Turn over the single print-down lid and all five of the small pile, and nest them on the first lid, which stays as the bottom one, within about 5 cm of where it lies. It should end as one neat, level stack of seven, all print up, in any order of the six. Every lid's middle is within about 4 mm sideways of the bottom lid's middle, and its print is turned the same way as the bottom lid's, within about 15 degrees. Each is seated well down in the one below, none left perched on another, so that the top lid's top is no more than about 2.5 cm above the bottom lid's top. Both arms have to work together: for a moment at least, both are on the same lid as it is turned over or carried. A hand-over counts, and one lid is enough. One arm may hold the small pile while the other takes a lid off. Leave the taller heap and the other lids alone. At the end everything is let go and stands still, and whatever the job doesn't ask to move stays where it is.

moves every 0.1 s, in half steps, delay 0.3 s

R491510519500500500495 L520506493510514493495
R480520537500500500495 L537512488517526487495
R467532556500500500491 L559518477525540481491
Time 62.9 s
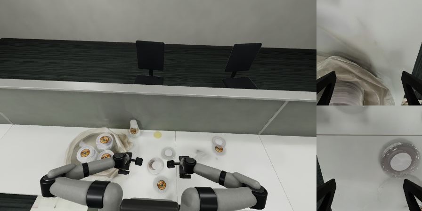C546 R542760350501600502506497600089e593674295 L449760356499600501495501400089e394672303

R460538564498500502491 L567522474529548478491e499488478
R456542567498500502491e462546568 L572522470531550476491e503488484
R456540567498498502491e458542565 L567514486537550476491
R454538567498498502491 L572510494539550476491
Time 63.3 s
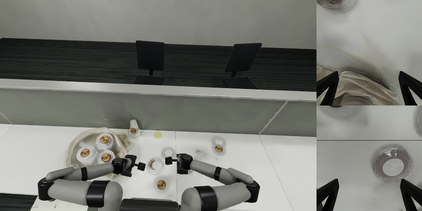C546 R538764358502600502506498600079e591679301 L459764353512598514475516404079e393673301

R454538567500498502491 L569520480533548476491
R456540567500498502491 L572528468529550476491
R455544559498498502491 L576524471531552476491e516532535
R459544553498498502491 L578522471531552474491e521538545
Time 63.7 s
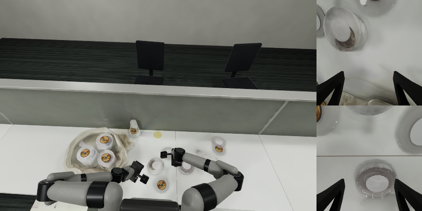C546 R531773374502600502507498600062e581689315 L475768348539587529447547429063e393675300

R463544548498498502491 L579518473533552474491
R475540525498498502491 L565510484529540480491
R486534505500498502491 L549512479519530485491
R494520496500498502491 L527504488510518491491
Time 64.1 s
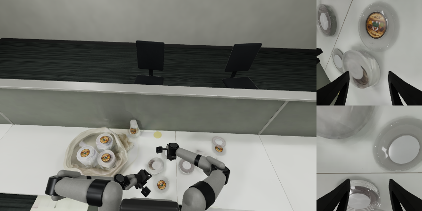C546 R524781386501600500506500600047e573696322 L490773343564571528438570464049e396682306

R504512500500500500491 L508502496504506498491
R502504504502500500491 L502498500502502500491
R502502504502500500495 L500498502502500500495
R502502504
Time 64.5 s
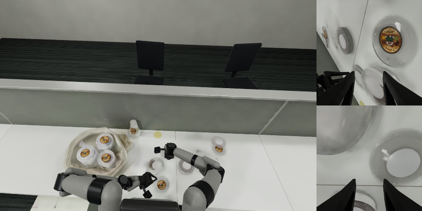C546 R522785385500600499505501600032e570699324 L497774340572565525439576478034e398687310

R502502504
hold
hold
hold
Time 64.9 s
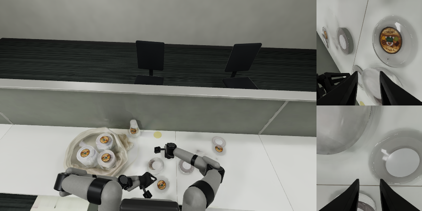C546 R522785386500600500505500600027e570700324 L497774340572565525439576478029e398687310

hold
R502524500
R504548500
R504562496
R494558496
R492538498
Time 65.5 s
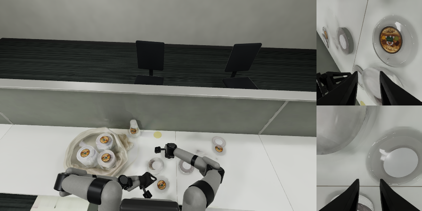C546 R524789387501600501506499600027e569702324 L497774341572565525439576479029e398687310

R494524500
R494518500
R496516500
R496512498498500500495
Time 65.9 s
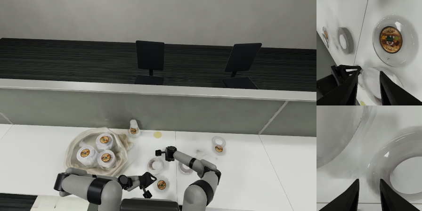C546 R524798386500600500506500600027e567707323 L497774341572565525439576479029e398687310

R498510494498500500495
R497508490498500500491
R497508488496500500491
R495508488496500500491
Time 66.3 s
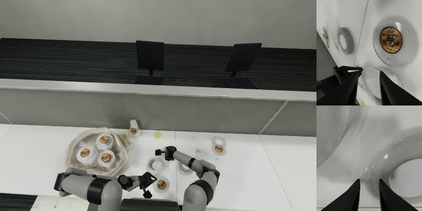C546 R523799388500600501506499600022e566708324 L497774341572565525439576479029e398687310

R497508488496500500492
R499508488496500500494
R499510488496500500495
R499508488498500500495
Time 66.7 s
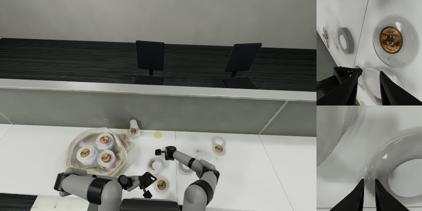C546 R523799389500600502506498600012e566708324 L497774341572565525439576479029e398687310

R499508488498500500495
R497510486
R497510486
R497508488496500500506
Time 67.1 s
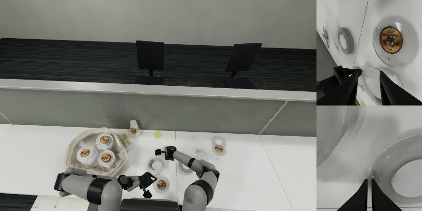C546 R523799389500600502506498600005e567708324 L497774341572565525439576479029e398687310

R497508488
R497508490
R497508490
R497508490
R499508490
R499508490
R499508490
R499490490
R499474490
R503454486500500504500
R511438489504502508500
R530446472511502517500
R544456457518502525500
R560474432520502533500
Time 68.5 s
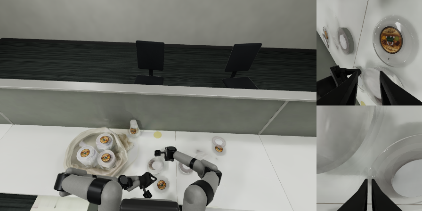C546 R522793384496600500505500600005e573705319 L497774341572565525439576479029e398687310

R565488416518504537500
R571492408518504539500
R571488410522504541500
R571486410523502543500
